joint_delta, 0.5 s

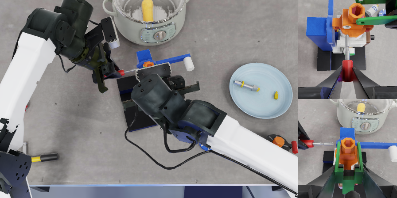R joints 56 91 86 -41 33 27, 326 -15 249, 76 15 -64, 22 -98 3, 34. L joints -21 112 121 -81 27 50, 366 78 229, 6 -52 -85, -97 -23 7, 13. Camera 2 6 878, 41 -1 -91, -2 -100 0

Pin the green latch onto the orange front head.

R504508492513519494466 L500500500500500500487
